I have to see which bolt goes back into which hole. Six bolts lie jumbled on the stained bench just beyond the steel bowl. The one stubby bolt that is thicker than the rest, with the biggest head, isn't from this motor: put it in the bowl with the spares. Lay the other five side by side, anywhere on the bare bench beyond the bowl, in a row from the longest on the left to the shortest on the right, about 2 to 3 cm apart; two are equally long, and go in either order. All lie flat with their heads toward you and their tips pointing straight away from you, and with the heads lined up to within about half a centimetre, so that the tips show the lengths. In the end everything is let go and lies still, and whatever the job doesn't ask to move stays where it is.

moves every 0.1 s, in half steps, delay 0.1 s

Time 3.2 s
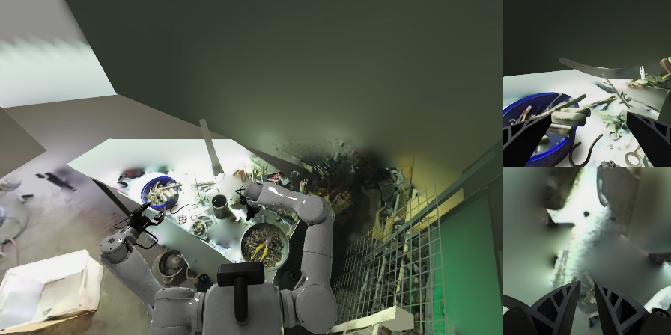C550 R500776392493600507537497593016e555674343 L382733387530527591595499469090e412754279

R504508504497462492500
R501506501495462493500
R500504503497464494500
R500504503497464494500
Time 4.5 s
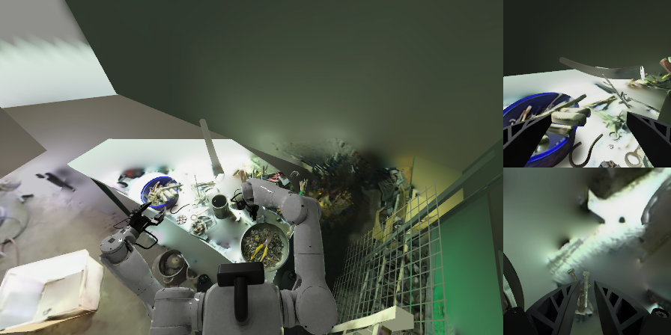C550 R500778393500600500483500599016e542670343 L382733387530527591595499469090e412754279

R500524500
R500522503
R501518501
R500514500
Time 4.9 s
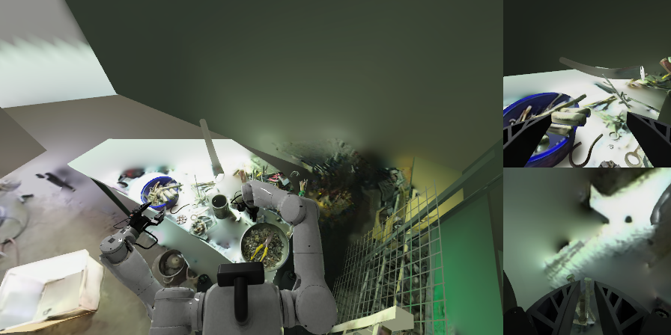C550 R500782393500600500483500599016e541672344 L382733387530527591595499469090e412754279

R499510501
R500506503
R500504503501500499484
R500502503501500499484
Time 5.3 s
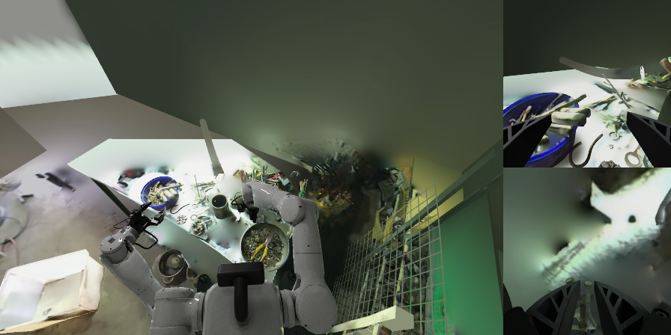C550 R500784393500600500483500599010e541674344 L382733387530527591595499469090e412754279

hold
hold
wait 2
R500494500
R500490500
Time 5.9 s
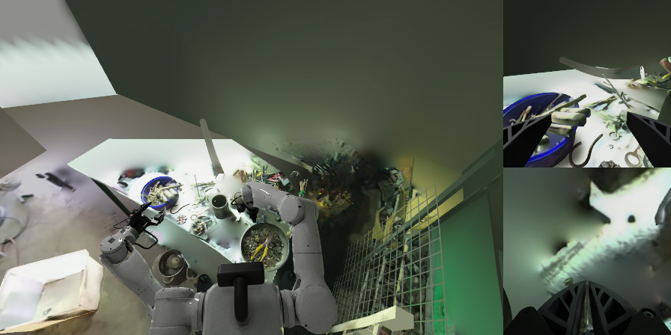C550 R500784393500600500483500599003e541674344 L382733387530527591595499469090e412754279

R500480500
R500472497
R499470499499486501497
R499474499499472501497
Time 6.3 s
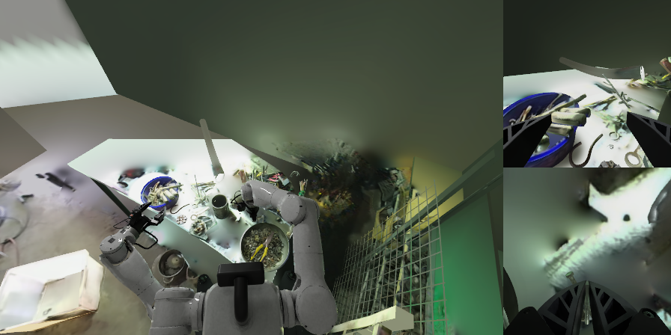C550 R500780393500600500481500598003e541671343 L382733387530527591595499469090e412754279

R501486499500482500497
R500494497
hold
hold
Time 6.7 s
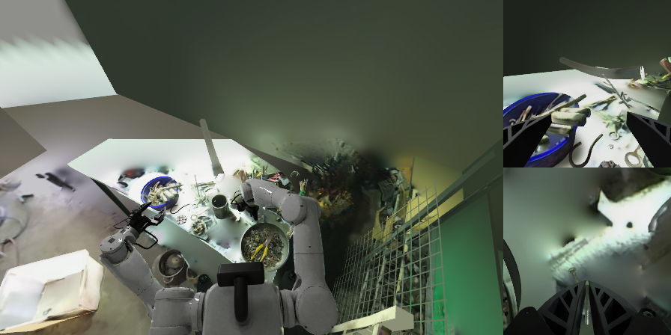C550 R500777393500600500471500596003e541669343 L382733387530527591595499469090e412754279

hold
R493498496500482500497
R485498492500466500497
R479498487499462499497
R475498486499460499497
R472500486500460500497
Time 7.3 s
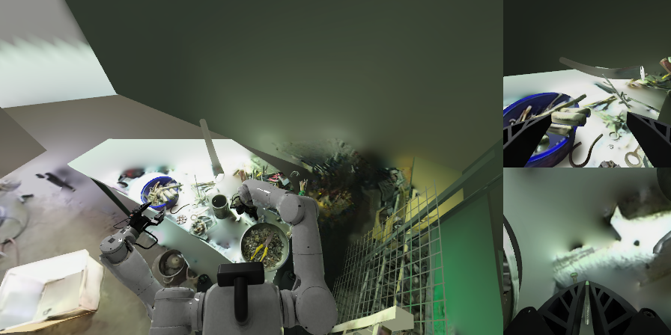C550 R497777392500600500450500586003e539668342 L382733387530527591595499469090e412754279

R471500485500460500497
R472498486500460500497
R472498486500460500497
R473500489500460500497
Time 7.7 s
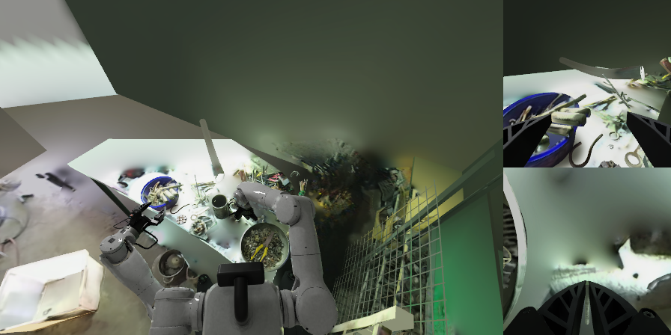C550 R491777389500600500427500568003e535667342 L382733387530527591595499469090e412754279

R473500489499460501497
R473500489499462501497
R474500490501462501497
R471500490501460501497
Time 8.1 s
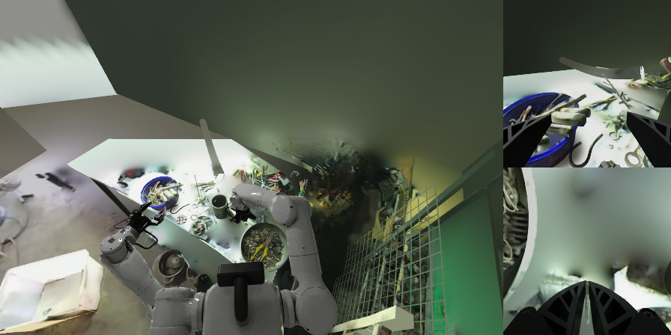C550 R486777386500600499410501544003e532667341 L382733387530527591595499469090e412754279

R471502487500460500497
R471504487500460500497
R473506489499460501497
R474508487499460501497
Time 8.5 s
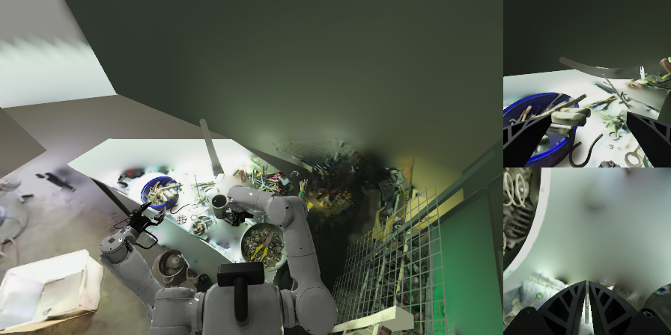C550 R481778384501600499401501515003e529667341 L382733387530527591595499469090e412754279

R474510487500462500497
R475514489500462500497
R475516489499460501497
R483522492499478501497
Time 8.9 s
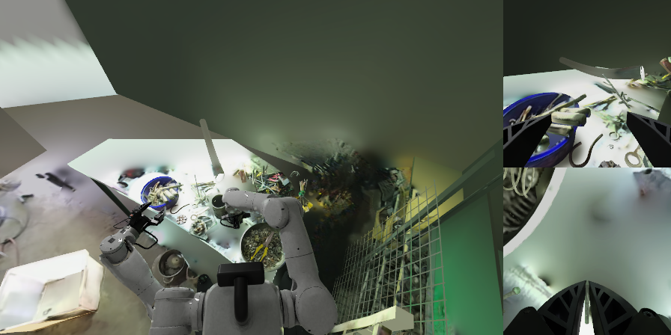C550 R477780382501600499401501485003e525668340 L382733387530527591595499469090e412754279

R488526495
R494522497
R497514500
R497510500
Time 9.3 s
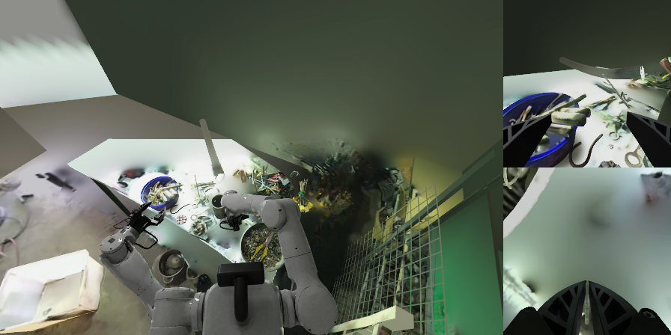C550 R475784381500600499402500479003e524671341 L382733387530527591595499469090e412754279

R499510499
R499506499
R499504501e510512507
R499502501500500500514e512510505
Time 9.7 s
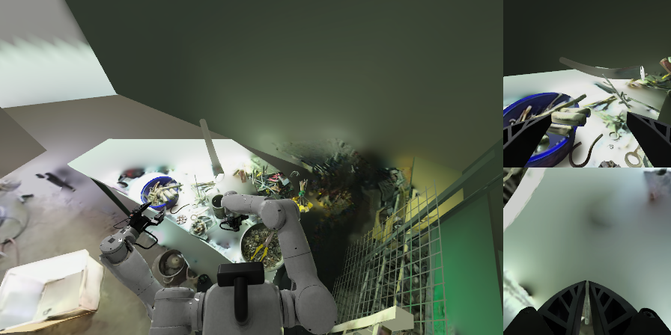C550 R475786381501600499402501479003e524672341 L382733387530527591595499469090e412754279

R497502500499500501508
hold
hold
hold
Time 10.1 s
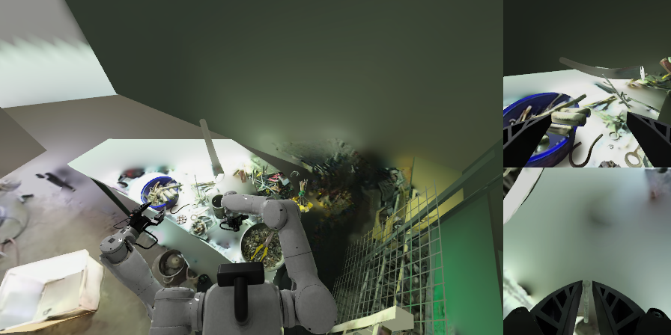C550 R474786381500600499402500479011e525673342 L382733387530527591595499469090e412754279

hold
R500494500
R500488500
R500472500500500500506
R501460499500500500506
R500472500
R500490500
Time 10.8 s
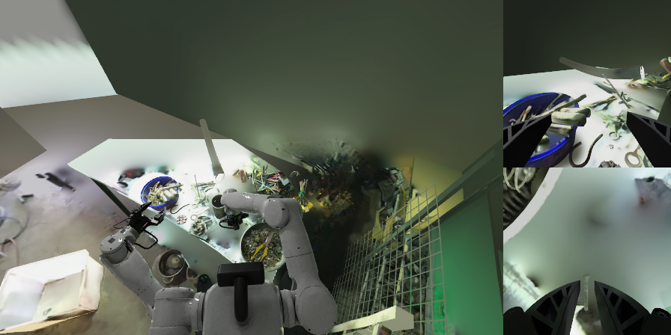C550 R474781381500600499402500479016e526670341 L382733387530527591595499469090e412754279

hold
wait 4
R514496505500484500500
R527494508499468499500
R542492516499466499500
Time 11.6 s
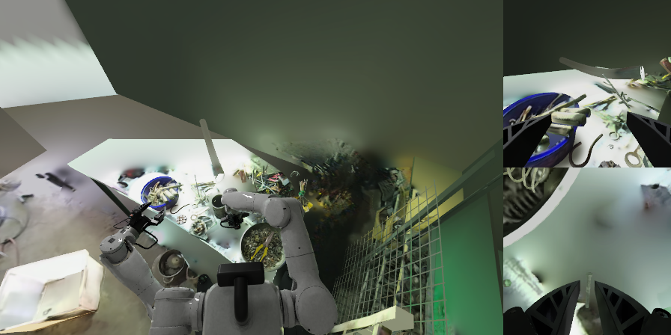C550 R476780381501600498404500470016e527669341 L382733387530527591595499469090e412754279

R548492519497466500500
R552492520496464499500
R551494519496466499500
R542498516497466500500
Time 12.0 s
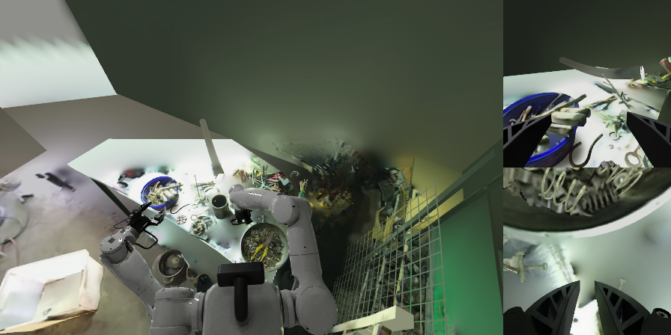C550 R486778385503600497416501445016e534669342 L382733387530527591595499469090e412754279

R538498515497466500500e524500503
R535498512497466500500e507490498
R542496516498464496500
R538498515498464496500
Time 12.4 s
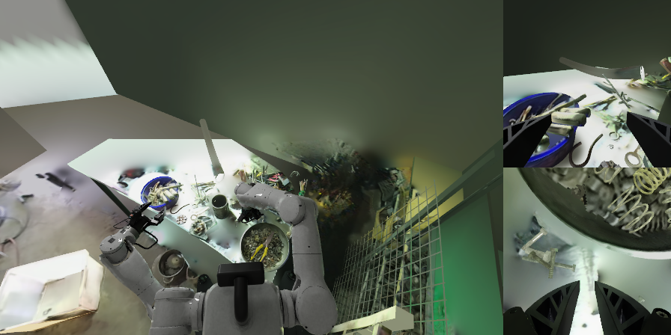C550 R494777388505600496434500425016e539669343 L382733387530527591595499469090e412754279

R533500514499466499500
R529500510499466499500e475476491
R532500510498464496500e460468488
R536498514501462493500
